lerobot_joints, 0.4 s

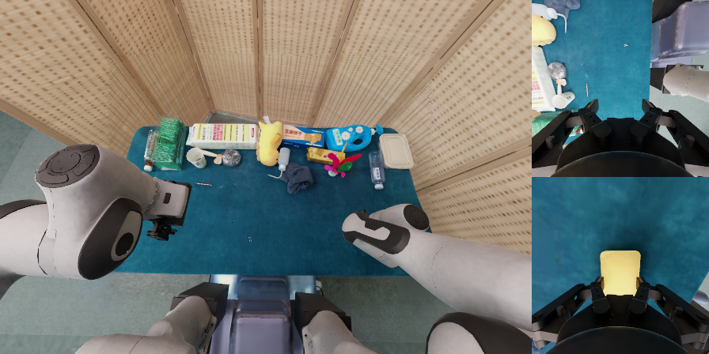R joints -4 13 -13 -155 13 167 -4, 379 -386 20, 0 0 -100, -94 -35 -1, 57. L joints 1 -40 0 -152 1 111 45, 329 260 309, -1 1 -100, -100 -1 1, 85. Camera 253 2 853, 37 3 -93, 9 -100 0
{"right_j1.pos": -3.7, "right_j2.pos": 12.5, "right_j3.pos": -13.1, "right_j4.pos": -154.6, "right_j5.pos": 12.5, "right_j6.pos": 166.6, "right_j7.pos": -4.1, "right_grip.pos": 67, "left_j1.pos": 1.1, "left_j2.pos": -40.3, "left_j3.pos": 0.1, "left_j4.pos": -152.5, "left_j5.pos": 0.7, "left_j6.pos": 111.4, "left_j7.pos": 45.1, "left_grip.pos": 100}

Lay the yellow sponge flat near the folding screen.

{"right_j1.pos": -1.1, "right_j2.pos": 3.5, "right_j3.pos": -18.0, "right_j4.pos": -156.1, "right_j5.pos": 2.9, "right_j6.pos": 159.4, "right_j7.pos": 2.7, "right_grip.pos": 20, "left_j1.pos": 1.1, "left_j2.pos": -40.3, "left_j3.pos": 0.1, "left_j4.pos": -152.5, "left_j5.pos": 0.7, "left_j6.pos": 111.4, "left_j7.pos": 45.1, "left_grip.pos": 100}
